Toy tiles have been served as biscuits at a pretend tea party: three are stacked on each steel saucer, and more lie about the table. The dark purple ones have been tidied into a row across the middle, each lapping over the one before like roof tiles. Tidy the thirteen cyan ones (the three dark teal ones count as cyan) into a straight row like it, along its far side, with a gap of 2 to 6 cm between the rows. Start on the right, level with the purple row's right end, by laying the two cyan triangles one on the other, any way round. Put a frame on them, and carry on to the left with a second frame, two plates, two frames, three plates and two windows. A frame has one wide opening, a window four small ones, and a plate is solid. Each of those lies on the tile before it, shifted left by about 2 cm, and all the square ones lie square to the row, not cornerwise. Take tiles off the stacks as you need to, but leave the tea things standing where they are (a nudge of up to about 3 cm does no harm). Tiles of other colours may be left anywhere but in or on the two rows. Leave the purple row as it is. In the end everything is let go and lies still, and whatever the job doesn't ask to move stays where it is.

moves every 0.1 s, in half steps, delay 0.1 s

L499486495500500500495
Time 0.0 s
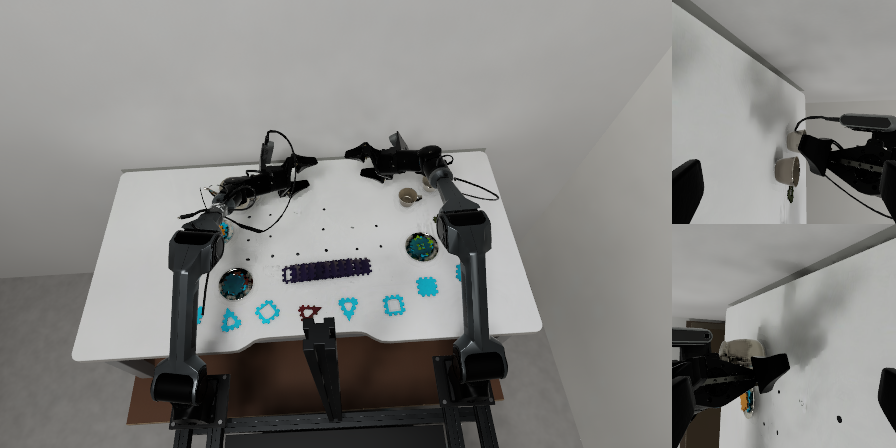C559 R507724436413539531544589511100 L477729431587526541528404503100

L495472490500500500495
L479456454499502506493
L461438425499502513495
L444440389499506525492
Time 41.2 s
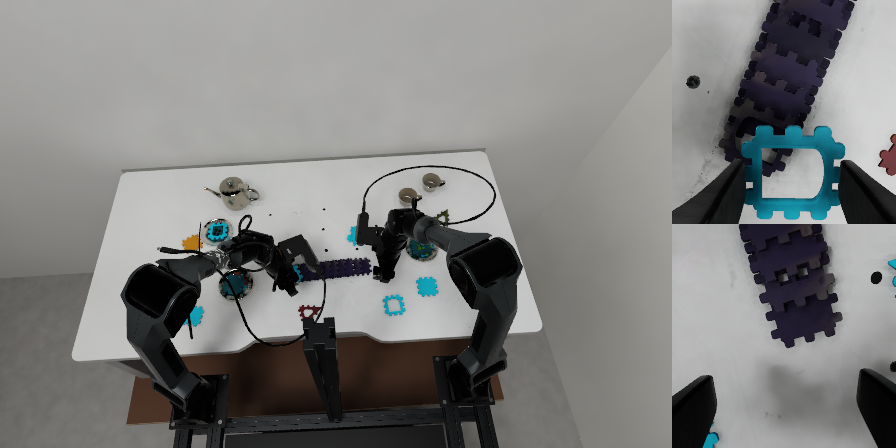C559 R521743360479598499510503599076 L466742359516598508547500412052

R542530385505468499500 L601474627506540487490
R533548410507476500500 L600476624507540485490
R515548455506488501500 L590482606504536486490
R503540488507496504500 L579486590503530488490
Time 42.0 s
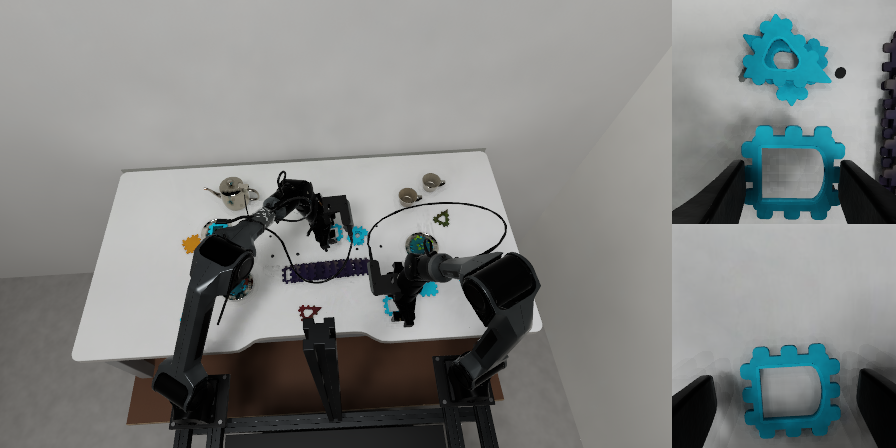C559 R529753339480598497491501600076 L491744389528596503516499401052

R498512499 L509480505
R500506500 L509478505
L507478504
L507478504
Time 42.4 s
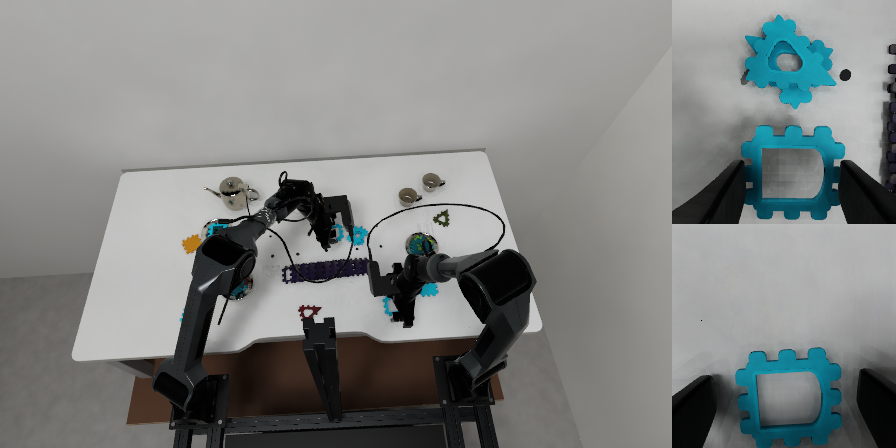C559 R529755339479598497491501600076 L491745390528596504516499401052

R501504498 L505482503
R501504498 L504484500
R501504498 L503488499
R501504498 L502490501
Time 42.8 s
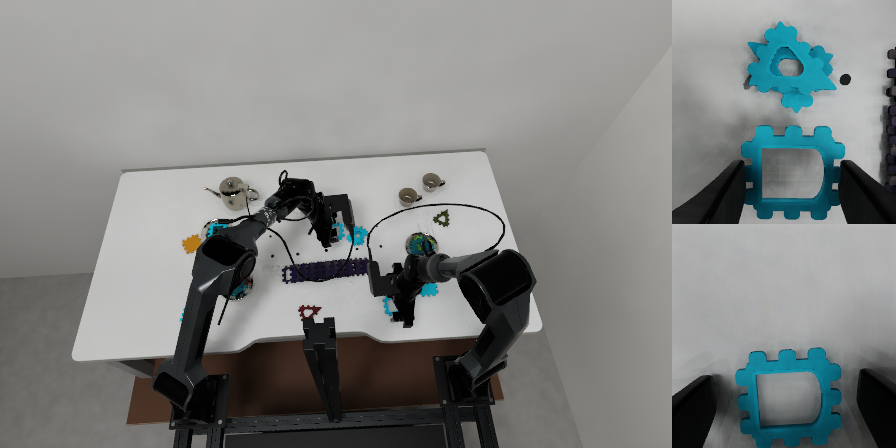C559 R529755339479598497491501600076 L492744390528596504516499401052

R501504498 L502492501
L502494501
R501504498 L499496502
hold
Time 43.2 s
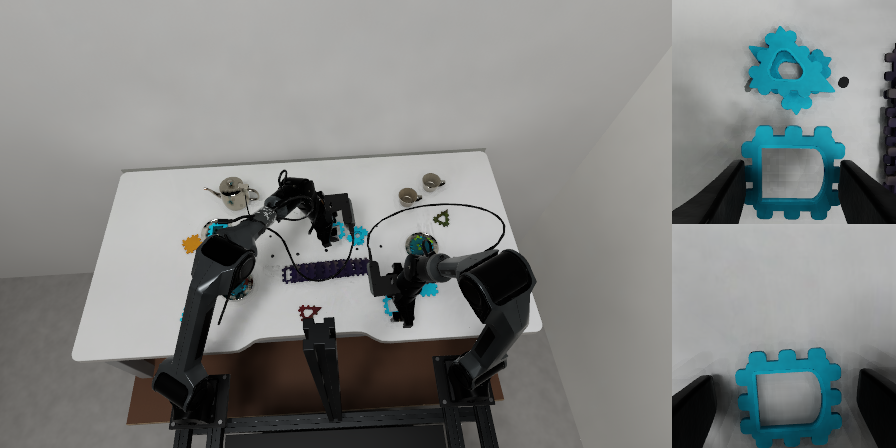C559 R529755339479598497491501600076 L492743390529596504516500401052

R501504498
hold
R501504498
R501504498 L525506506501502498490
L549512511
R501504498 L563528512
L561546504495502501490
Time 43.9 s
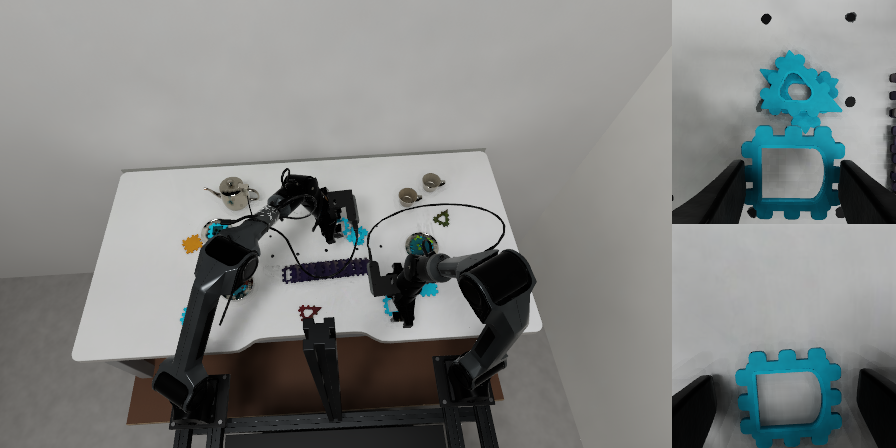C559 R529755339479598497491501600076 L497741393531595507514502401052

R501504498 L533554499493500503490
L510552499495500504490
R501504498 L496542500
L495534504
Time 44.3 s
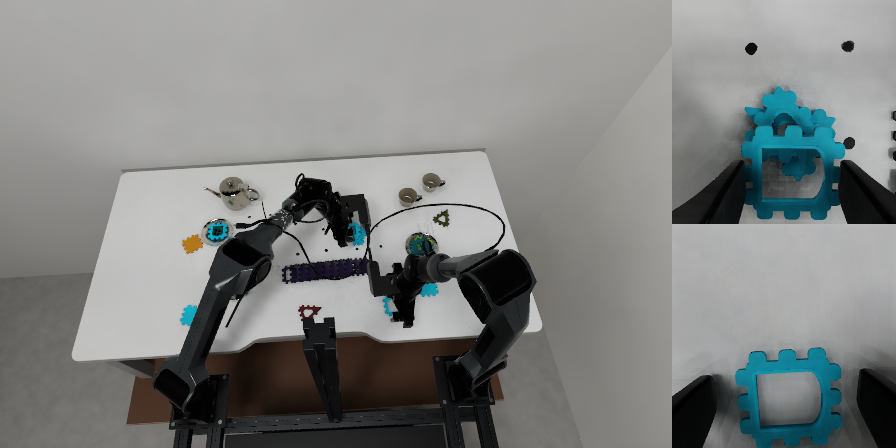C559 R529755339479598497491501600076 L503747392531595503513499401052

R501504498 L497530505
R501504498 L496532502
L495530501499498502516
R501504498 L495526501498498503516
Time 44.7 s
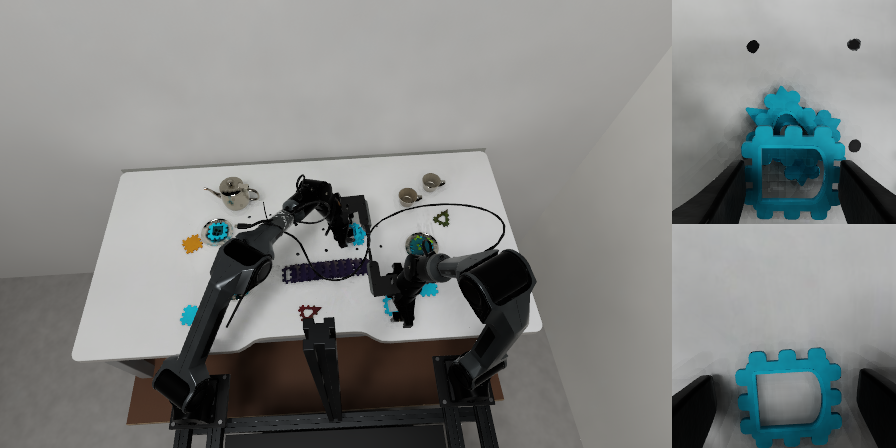C559 R529755339479598497491501600076 L503748393531595504514500401054

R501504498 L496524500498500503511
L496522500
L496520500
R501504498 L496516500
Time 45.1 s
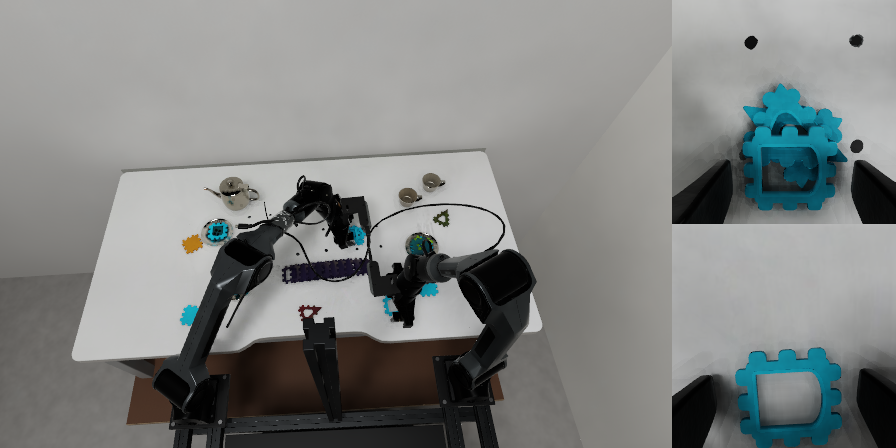C559 R529755339479598497491501600076 L503750392531595503514499401067

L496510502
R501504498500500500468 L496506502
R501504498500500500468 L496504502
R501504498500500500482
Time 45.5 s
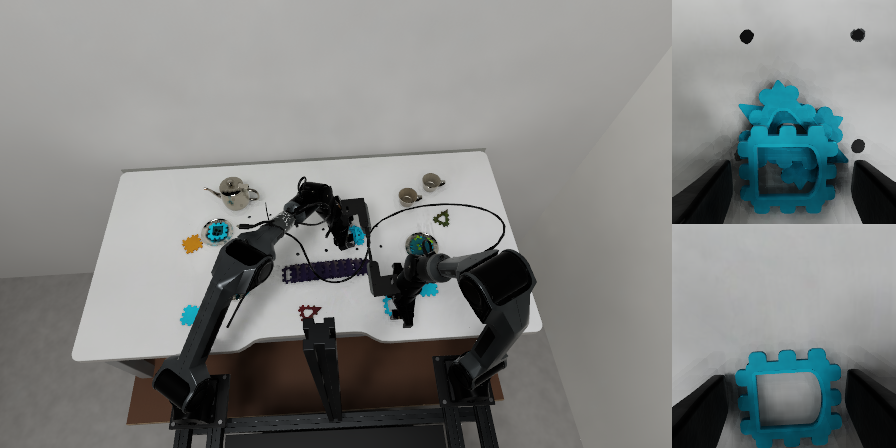C559 R529755339479598497491501600058 L503751392530595503514498401067

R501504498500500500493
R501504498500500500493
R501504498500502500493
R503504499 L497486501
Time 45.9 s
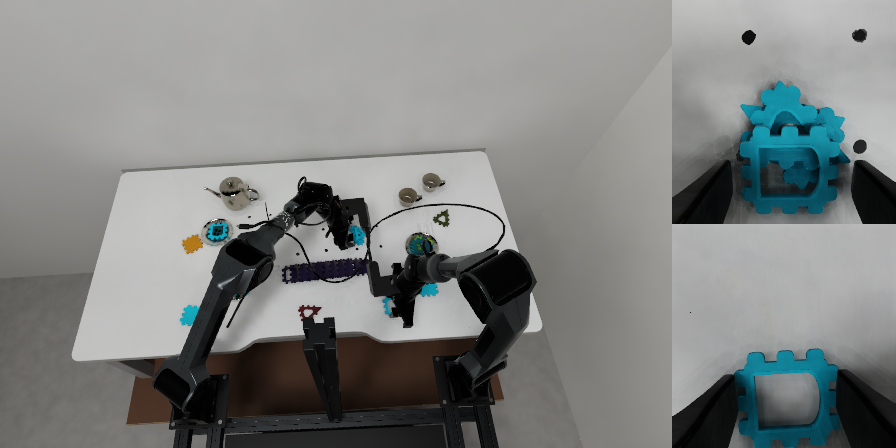C559 R528755339479598497490500599052 L503751392530595503514499401067

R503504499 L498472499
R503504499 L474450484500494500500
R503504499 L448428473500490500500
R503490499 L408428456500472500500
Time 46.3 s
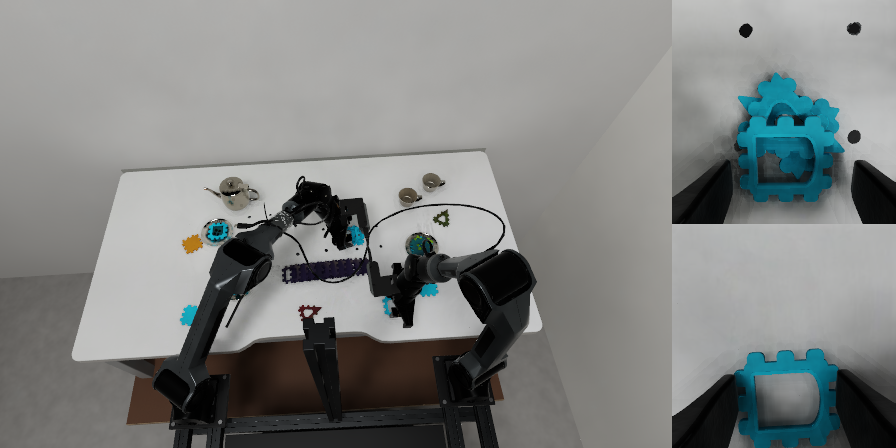C559 R528755339478598497490500600052 L501749390529596502514498401067

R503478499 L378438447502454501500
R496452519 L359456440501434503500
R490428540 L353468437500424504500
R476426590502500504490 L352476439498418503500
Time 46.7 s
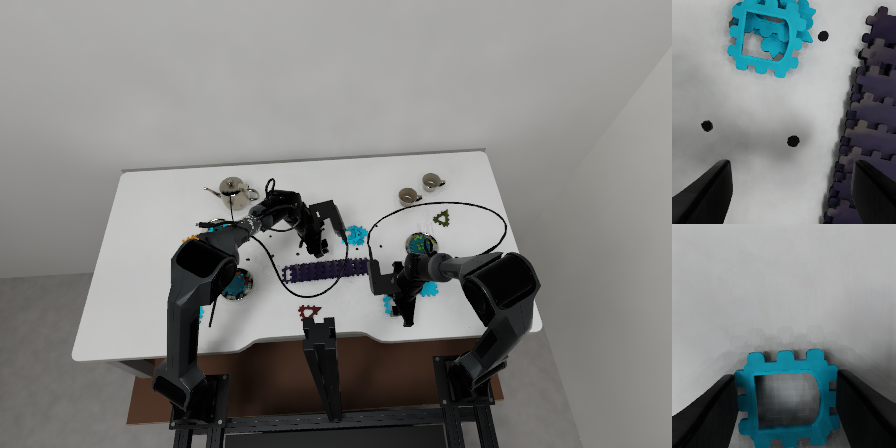C559 R528752340479598497491501600052 L480740380525597508539498408067

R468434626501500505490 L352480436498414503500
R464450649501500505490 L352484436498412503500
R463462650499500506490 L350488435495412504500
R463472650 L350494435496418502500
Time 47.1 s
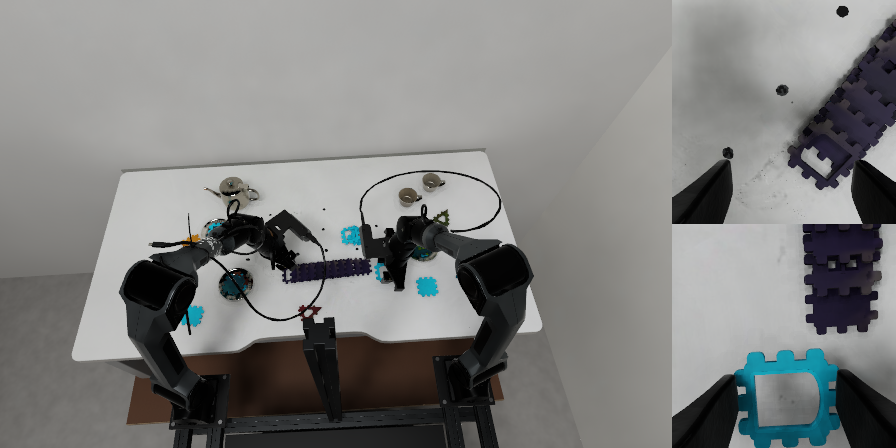C559 R522742361476597499491499600052 L456737367515598515576498436067

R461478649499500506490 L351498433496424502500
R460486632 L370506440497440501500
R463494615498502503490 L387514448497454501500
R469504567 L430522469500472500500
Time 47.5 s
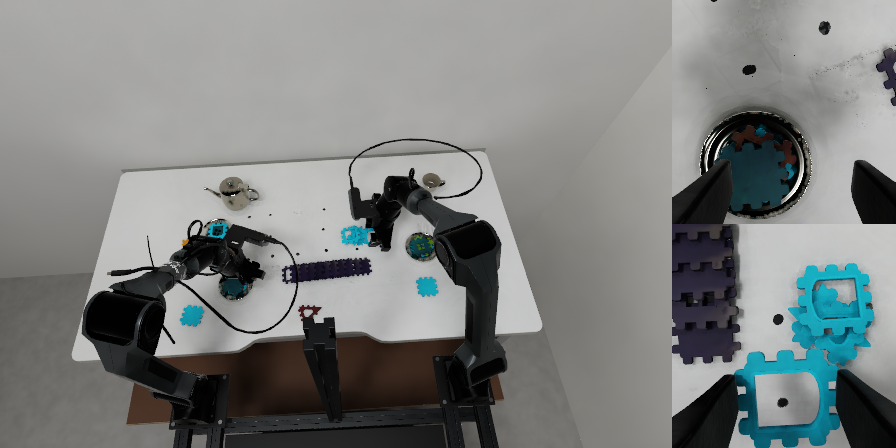C559 R515740386473596498490499600052 L432738355506599516596499471067

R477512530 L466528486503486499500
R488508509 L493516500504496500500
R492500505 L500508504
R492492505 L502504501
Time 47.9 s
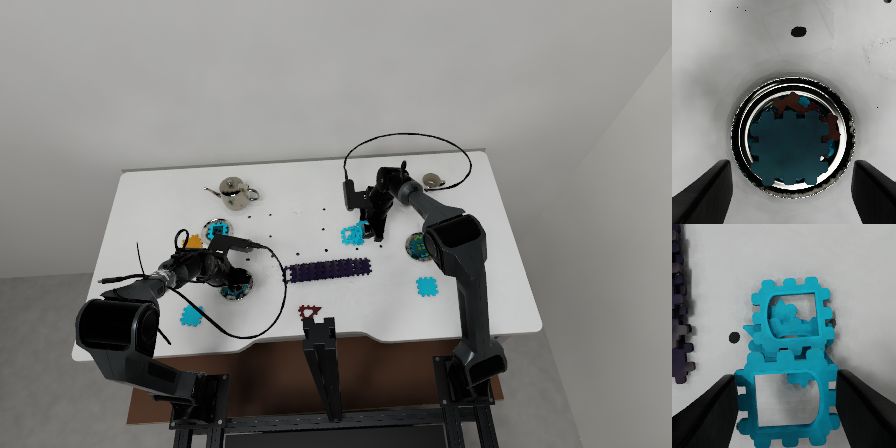C559 R512744391473596497491501600052 L425741352504598517598500479067

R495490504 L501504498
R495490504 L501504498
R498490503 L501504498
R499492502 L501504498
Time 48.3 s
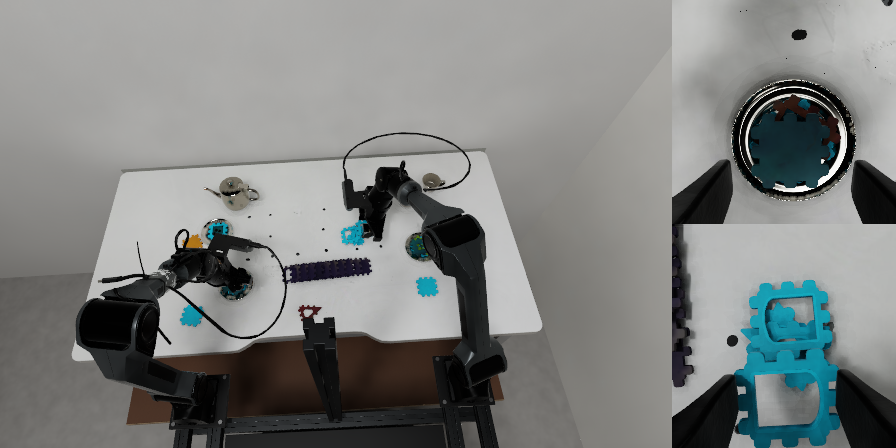C559 R511743392473596497491500600052 L425741353504598517598500479067

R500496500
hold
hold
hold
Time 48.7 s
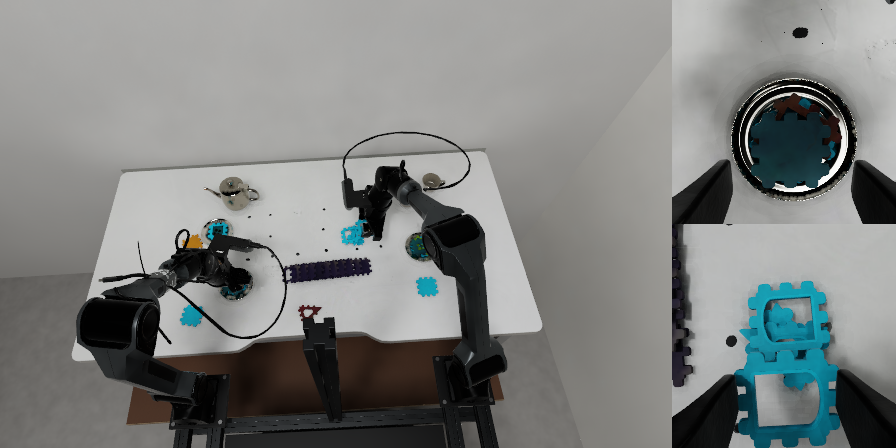C559 R511743392473596497491500600052 L425741352504598517598500480067

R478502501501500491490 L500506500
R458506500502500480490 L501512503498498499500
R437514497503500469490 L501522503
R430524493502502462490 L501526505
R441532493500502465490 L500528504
